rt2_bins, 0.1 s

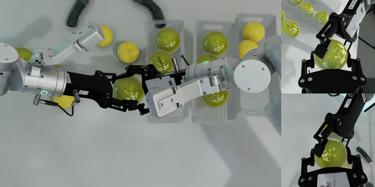R 515 24 171, 0 86 -51, 82 29 49, 63. L 514 35 167, 0 -85 -52, -82 -30 49, 62. Camera 304 -2 867, 28 1 -96, -1 -100 -1

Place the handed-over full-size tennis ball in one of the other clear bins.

0 127 128 129 128 128 129 77 128 128 128 128 128 128 69
